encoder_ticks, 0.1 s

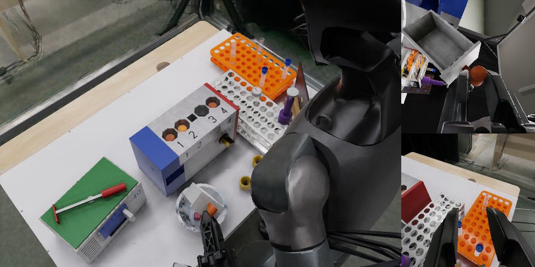R joints 17 -57 -29 -20 53 19 40, 259 -250 243, 79 49 -38, 52 -86 -2, 29. L joints 36 26 24 9 -84 69 -74, 79 191 161, 86 -49 14, 6 37 93, 16. Camera -75 345 773, 41 -36 -84, -66 -75 0
2242,1399,1714,1825,2646,2264,2499,29,2460,2349,2318,2151,1091,2834,1205,16

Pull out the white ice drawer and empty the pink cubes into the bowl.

2242,1399,1714,1825,2646,2264,2499,30,2477,2376,2348,2107,1157,2753,1174,0
